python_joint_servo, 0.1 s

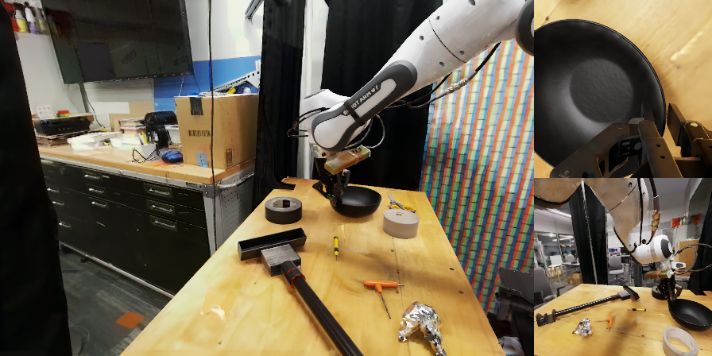R joints 3 40 -17 -89 -4 122 22, 654 -172 64, -14 -20 -97, 50 83 -25, 21. Camera 385 609 420, 54 -78 -32, -83 -55 -4
arm.servo_j([0.048, 0.697, -0.288, -1.561, -0.066, 2.126, 0.385])
arm.gripper.move(0.021)

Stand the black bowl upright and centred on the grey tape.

arm.servo_j([0.042, 0.698, -0.285, -1.576, -0.056, 2.168, 0.390])
arm.gripper.move(0.000)
